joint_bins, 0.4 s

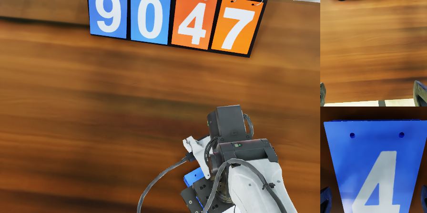R joints 17 98 58 -51 0 -23, 270 -148 41, 0 0 -100, 64 -77 0, 98. L joints 14 77 99 -83 6 11, 276 283 323, 49 2 -87, 2 -100 -1, 98. Camera 96 -60 861, 37 6 -93, 18 -98 1

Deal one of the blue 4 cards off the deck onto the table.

128 129 128 128 128 128 247 128 128 128 128 128 128 255
